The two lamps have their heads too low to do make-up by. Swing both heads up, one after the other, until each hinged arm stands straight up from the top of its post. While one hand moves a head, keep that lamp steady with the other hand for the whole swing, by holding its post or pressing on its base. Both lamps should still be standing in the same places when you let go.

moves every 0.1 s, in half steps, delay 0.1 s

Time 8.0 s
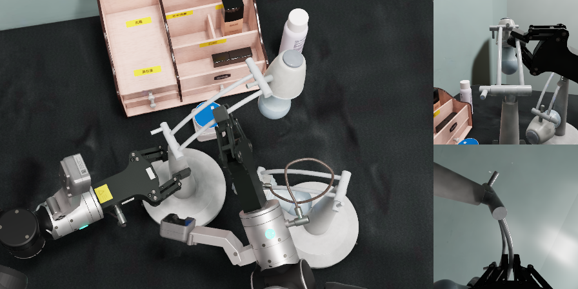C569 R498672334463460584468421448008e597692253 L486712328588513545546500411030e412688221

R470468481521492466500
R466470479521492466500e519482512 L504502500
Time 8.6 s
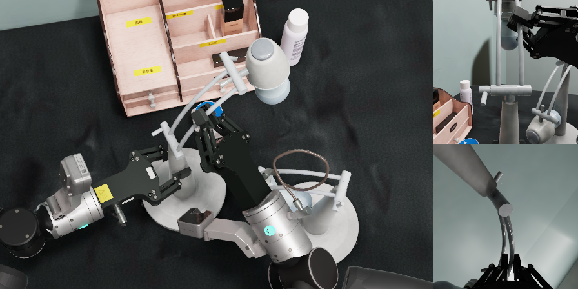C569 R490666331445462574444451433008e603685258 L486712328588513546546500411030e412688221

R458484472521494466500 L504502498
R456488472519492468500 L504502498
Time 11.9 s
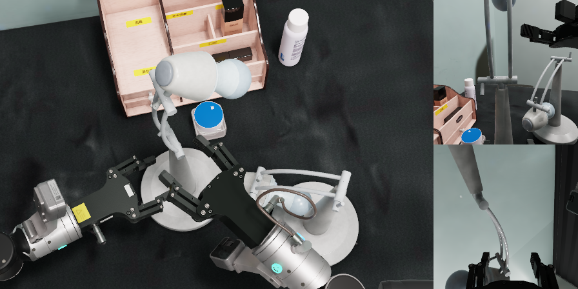C569 R487671315428480566440470426061e614674260 L478712321586513550550506413054e407684211

R521538490449498529500 L504502476513490507500
R519542492447498533500 L508502475514490505500
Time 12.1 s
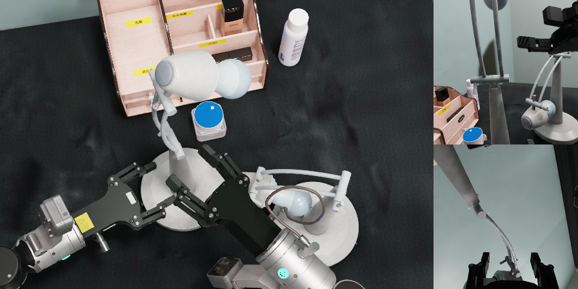C569 R488675313429485569445450433061e615675258 L479712318583512554552512416054e406684207

R521542492449498533500 L512502477514490505500
R523544492451498533500 L516502477514490505500
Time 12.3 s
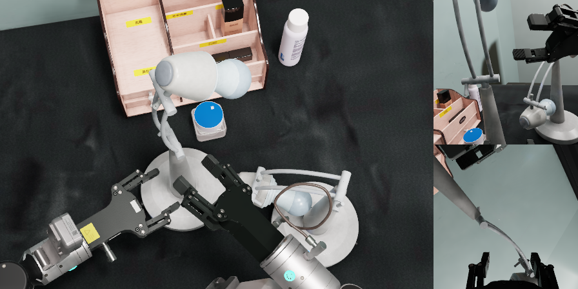C569 R490679313430490570453432444061e616676255 L480713316581511557555517418054e406684204

R525546492450498535500 L516500477514490505500
R531548491450498535500 L520498482514490505500
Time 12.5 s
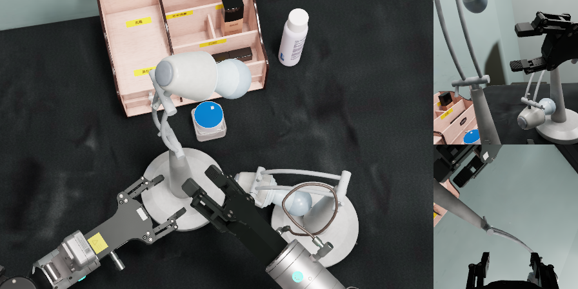C569 R492683312430493571465417457061e617677252 L482713314579510561558522421054e407684201

R535548489452498536500 L523498486514488503500
R543548488452500538500 L531496489514490503500
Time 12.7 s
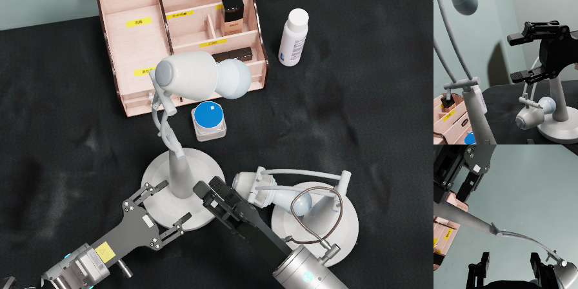C569 R495687311430496571477407472061e620677248 L484713313576509565560528425054e408684199

R547550486452500538500 L535496487514490503500
R552548483454500538500 L533492493514490503500
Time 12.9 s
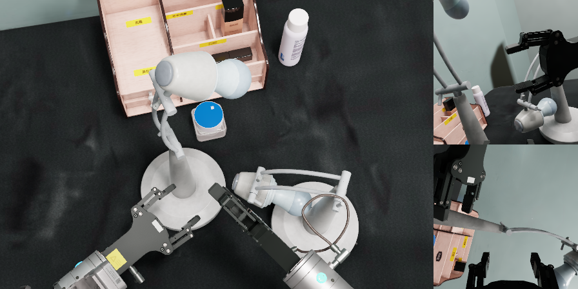C569 R499692309430498571492401490061e622677243 L488713312573507568562533429054e410686197

R556546479454500538500 L535494491514490501500
R563546476454500538500 L535494493514490501500
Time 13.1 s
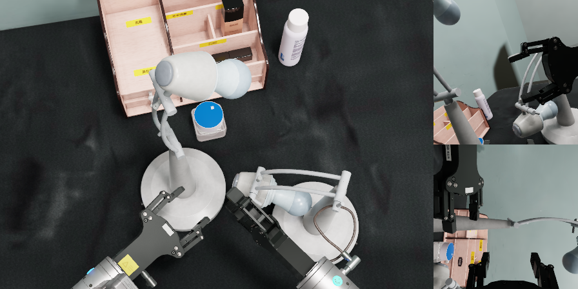C569 R505696307429499571507400506061e626675239 L491713311571504570564538433054e412688195

R565542472454500540500 L537492493514490501500
R565540470454502540500 L537490495514490503500
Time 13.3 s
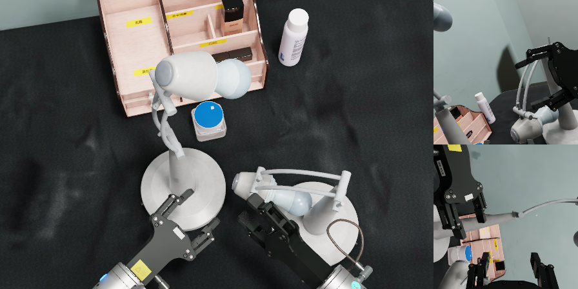C569 R511699304429500570523405523061e629671235 L495713310568501573566542438054e415690194

R567540470456504538500 L537490493512490503500
R571536469456504538500 L537490493512490503500
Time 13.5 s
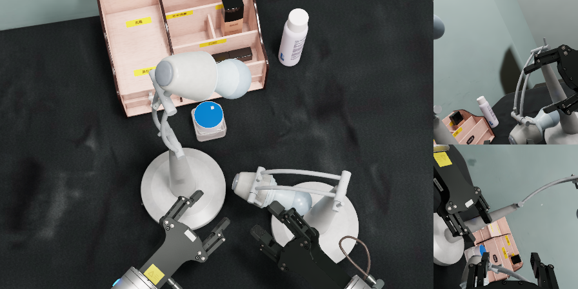C569 R517702301430500571537415537061e632667232 L499712310566499575567546442054e418692193

R573534471454504538500 L537490493514488501500
R573528477456506540500 L537488495514488501500
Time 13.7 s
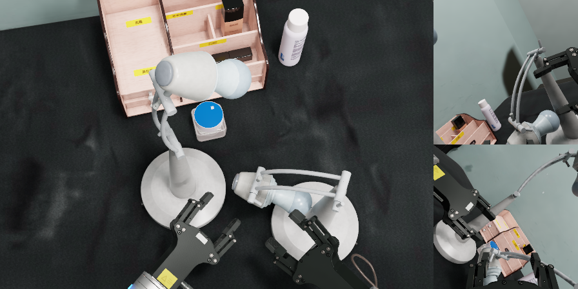C569 R524704298430501572550429550061e635662230 L503711309563496578568550447054e421694192

R574522481458508540500 L537490495512490503500
R571518495458508540500 L534488499514488505500
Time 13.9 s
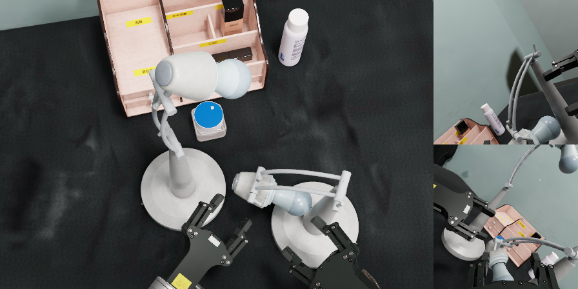C569 R531705296432501573562447558061e637657229 L507710308560493580569554452054e424696191

R566516506460508540500 L532486501514488503500
R552512521466508537500 L530490505512488503500
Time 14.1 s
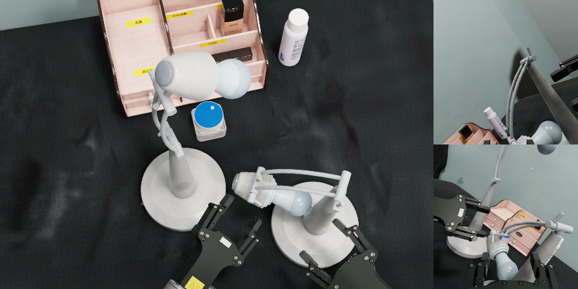C569 R537706297434501575571467563061e638654229 L511708308557490582570558458054e428698191

R543510532471508535500 L525494508510488503500
R531502533479508528500 L519494508508492503500
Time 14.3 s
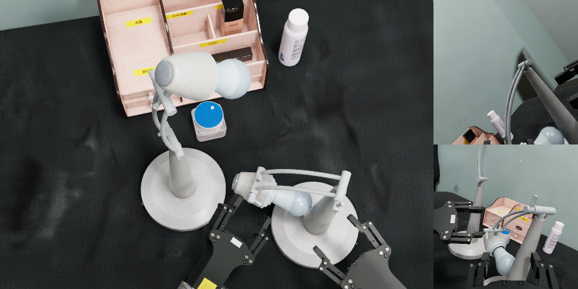C569 R542707300436501577576485563061e638652229 L514708309554488583571560463054e431700191

R523500528486506521500 L513492509508494503500
R514500519491504515500 L505494509506494503500
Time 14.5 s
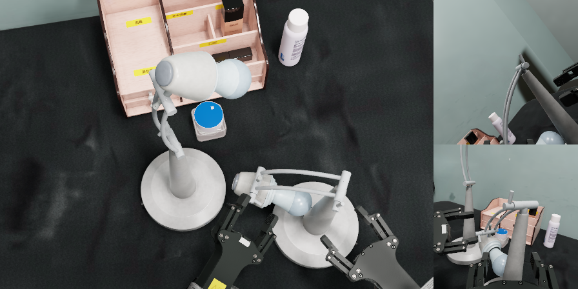C569 R544707303438500578578495562061e638652230 L515707309552486584571562466054e434701191

R511502513495502510500 L503496506
R504502504 L500498504
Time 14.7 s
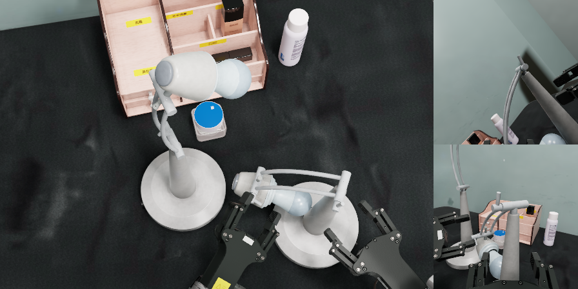C569 R545706304439499579579500561061e638652230 L516707309552486585571563468054e434701191

R502504502 L496498504
L496498504
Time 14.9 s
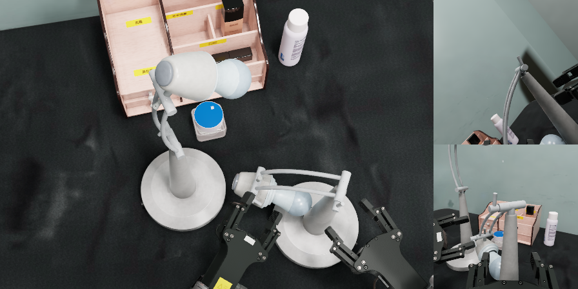C569 R545706304439499579579500561061e638653230 L516707309552486585571563468054e435702191

R502504500 L496498504
R502504500 L496498504
R502504500 L496498504
hold
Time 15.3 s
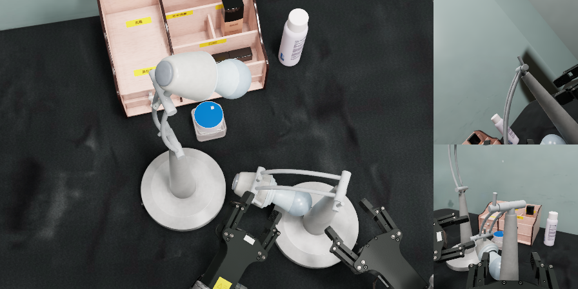C569 R545707305439499579579500561061e638653230 L516707310551486585571563468054e435702192

hold
hold
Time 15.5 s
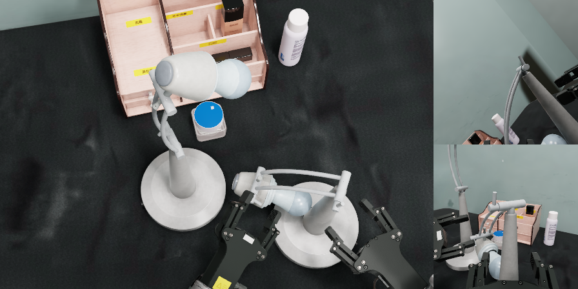C569 R545707305439499579579500561061e638653230 L516707310551486585571563468054e435702192

hold
R491500509500500500486 L507498511502498500471
R482498518502500500486 L514496523504496498471
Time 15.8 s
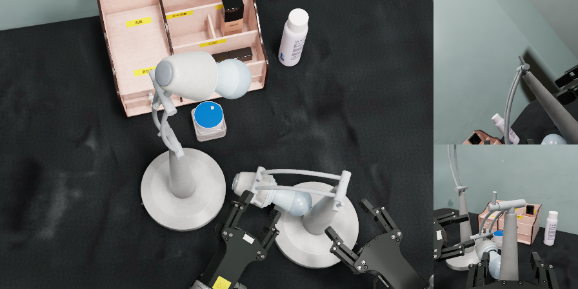C569 R545707305439500579579500561056e638654230 L516707311550485585571563469045e436702192

R489496515502500500491 L513498515502498498481
R491496515 L513498513
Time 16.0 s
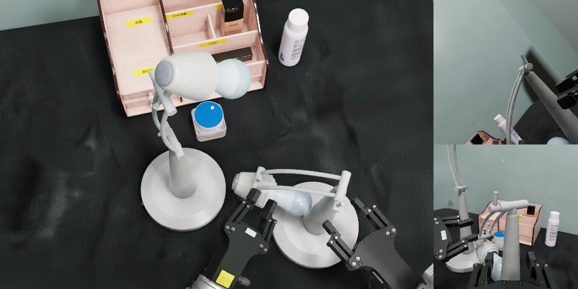C569 R543707307439499579579500561048e637655230 L517706313549484586572563471026e437703194

R488498517 L515498515500498500500
R486496517 L517496516
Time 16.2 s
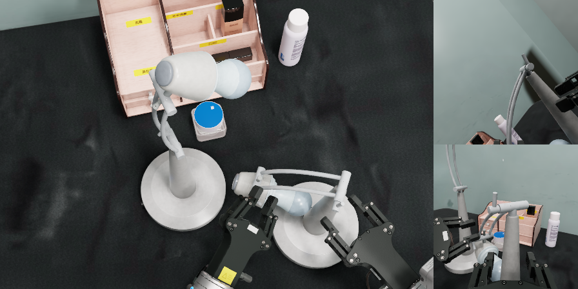C569 R542707308439499579579500561048e637656230 L518706315548484586572563471026e439704195

R491496515 L513498511
R491496513502500502500 L511498511502500500500
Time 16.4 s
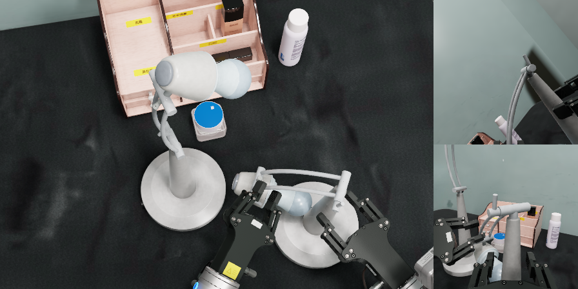C569 R541707309439499579579500561048e637657231 L519705316548483586573563472026e440704196

R493496509 L511500507
R495498510 L509500507
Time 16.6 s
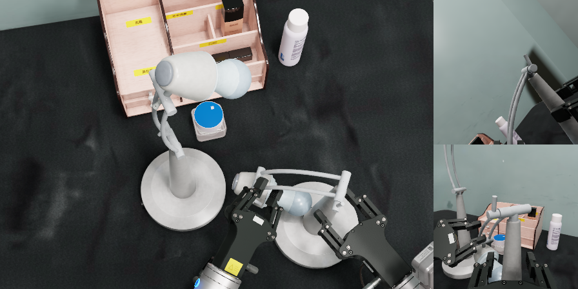C569 R540707310438498579579500562048e636658231 L520705317548483586573563472026e441705197

R495500514 L509500509500502502500
R495500512 L507500507
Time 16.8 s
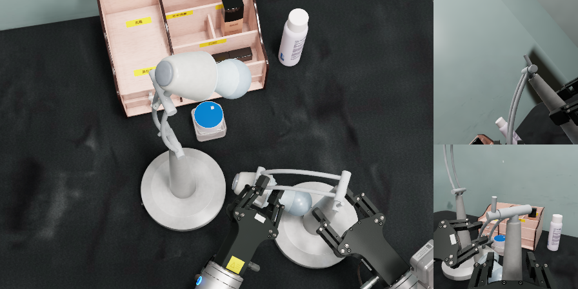C569 R539707311438498579579500562048e636659231 L520705318548483586572563472026e441705198

R497498506 L506500503
L504502498
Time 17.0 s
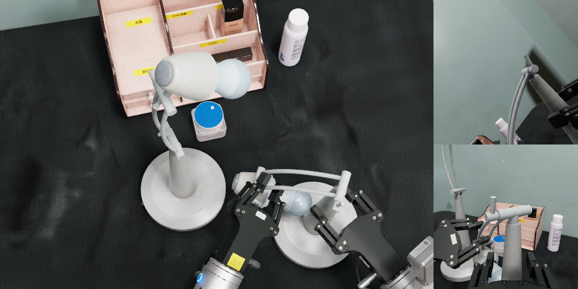C569 R539707312438498579579500562048e636660231 L520705319548483586572564472026e441705199

L504502498
L504502498
L504502498
hold
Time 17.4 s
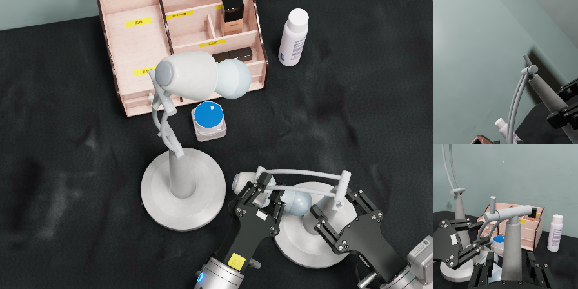C569 R539707312439498579579500561048e636660231 L521705319549483586572564472026e441705199

hold
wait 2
R500500500500500500467 L500500500500500500481
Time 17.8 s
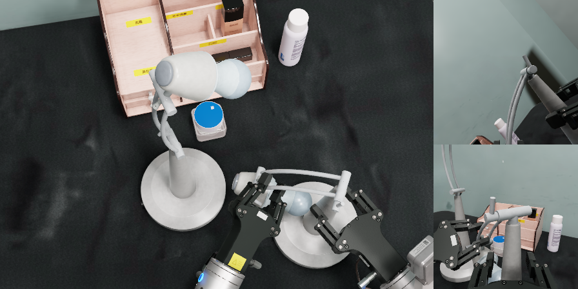C569 R539707312439498579579500561048e636660231 L521705318549483586572564472026e441705199

R500500500500500500467 L500500500500500500481
R500500500500500500478 L500500500500500500489
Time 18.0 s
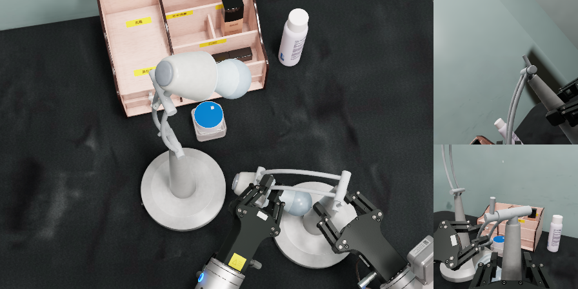C569 R539707312439498579579500561027e636660231 L521705318549483586572564472007e441705199

R498500500500500498489
R498500500500500498489 L496496502502498502500
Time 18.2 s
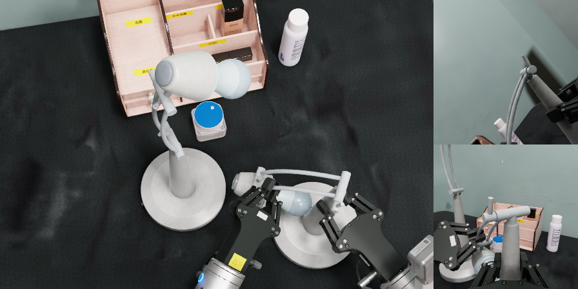C569 R539707312439498579579500561027e636660231 L521705318549483586572564472007e441705199

R498500500500500500489 L494492501505496507500
R500500498500498500490 L488480503513492515500
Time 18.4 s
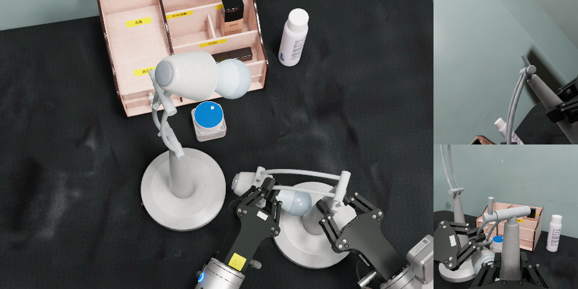C569 R539707312439498579579500561027e636660231 L521705319548484586571566473007e441705199

L482468504520490522500
R500500498500496500490 L480456504524490526500
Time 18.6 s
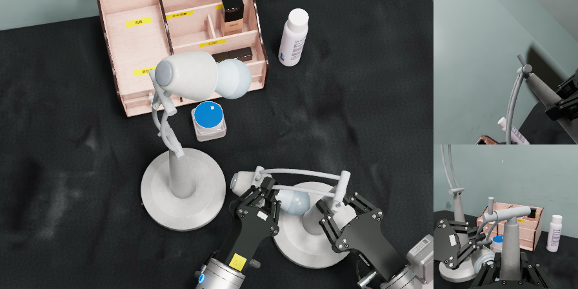C569 R539707312438498579579500562027e636660231 L520704319547483587566573479008e440705199

L480450504525490531500
L482446502527490531500
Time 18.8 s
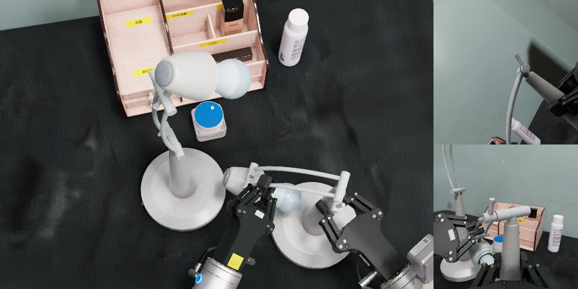C569 R539707312438498578578500562027e636659231 L518701319546482587557581487008e438704199

R500500498500496500490 L484444502527492531500
L488444501525492531500
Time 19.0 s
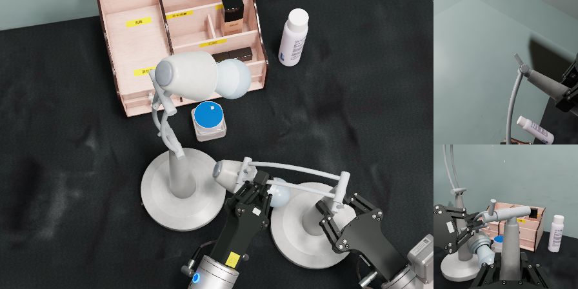C569 R539707312437498578578500563027e636659231 L517697319545480587547588495008e436704200

L492442501525492531500
L496442500527494531500
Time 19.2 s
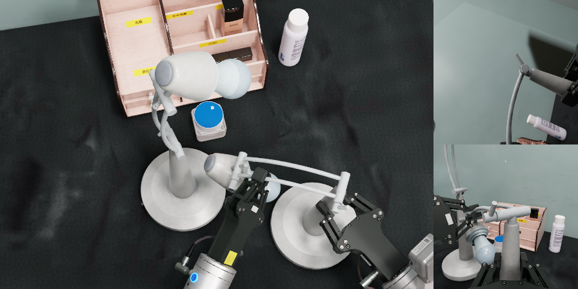C569 R539707312437498577577500563027e636659231 L516693319545479587537593503008e434703201

L498442498527496531500
L502442496527496533500
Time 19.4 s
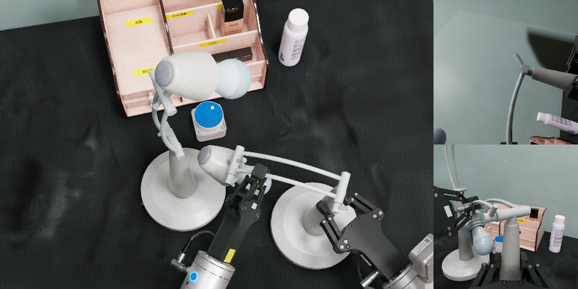C569 R539707312437498577577500563027e636659231 L516689319546477586525596512008e432702203

L507442495529496533500
L511442495529496531500
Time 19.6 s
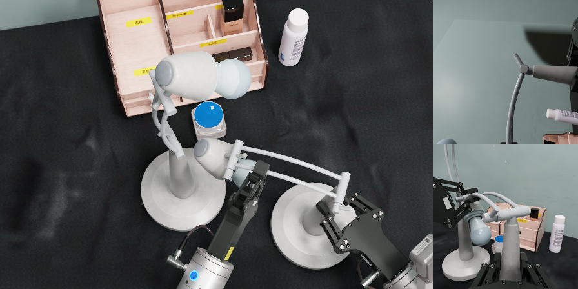C569 R539707312436498577577500564027e636659231 L516684319547475585513597521008e430701205

L513444493527498531500
L517444492527498531500
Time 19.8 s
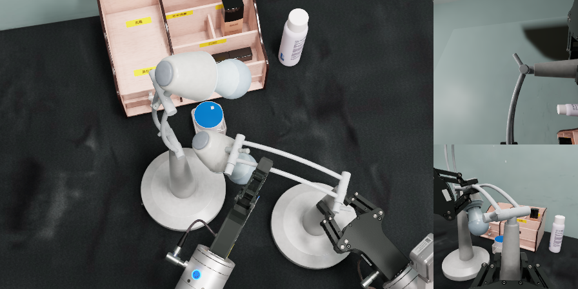C569 R539707312437498577577500563027e636659231 L517680319549474583501596529008e428700208

L519446490529498529500
L523448488529500529500
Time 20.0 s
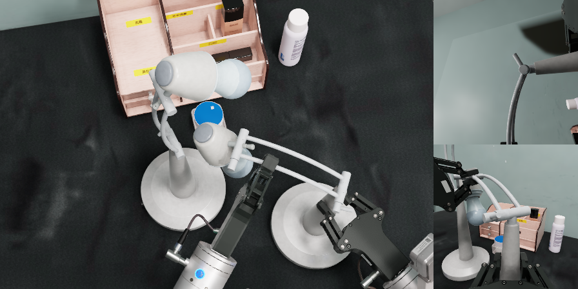C569 R539707312436498577577500564027e636659231 L519676319550472582490592538008e426699211

L525450486529500531500
L530454485529500531500
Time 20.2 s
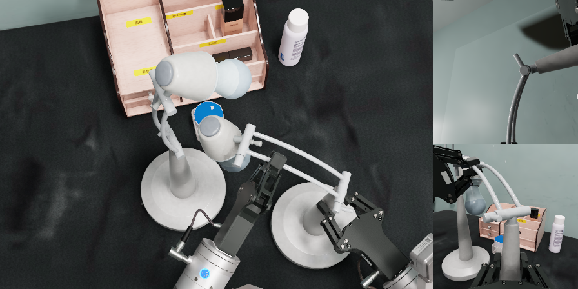C569 R539707312436498577577500564027e636659231 L521672318553470579479586546007e425698214

R498500500 L532456483529502531500
R496502500 L536460481527502529500
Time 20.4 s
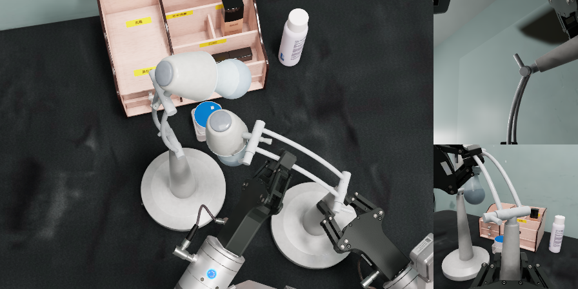C569 R539707312436498577577500564027e636659231 L524669317556469577470579554007e424698217

L538462481529502529500
L540466482529504531500
